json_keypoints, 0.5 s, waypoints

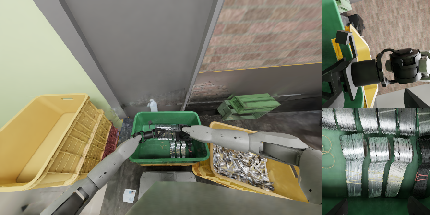R 424 -113 465, 7 1 -100, 5 -100 0, 60. L 436 43 610, 25 -97 5, -26 -1 97, 60. Base. Camera 160 62 1285, 60 0 -80, 0 -100 0
{"right": {"points": [415.2, -113.5, 584.9, 422.3, -72.8, 465.4, 425.9, -152.5, 465.1]}, "left": {"points": [406.3, 158.8, 603.2, 425.4, 42.2, 648.5, 446.1, 43.1, 570.9]}, "base": [0.0, 0.0, 0.000]}

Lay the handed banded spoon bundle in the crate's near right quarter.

{"done": true}
